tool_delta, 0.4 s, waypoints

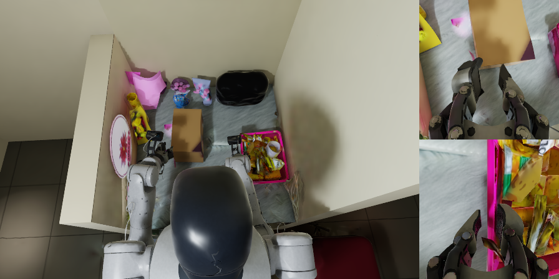R 145 1297 440, 17 87 47, 97 -22 6, 22. L -208 1111 418, 23 68 69, 97 -17 -15, 22. Camera 1384, -2 92 38, 100 2 0

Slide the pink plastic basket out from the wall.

R502499519500500500499 L500500500500500500499
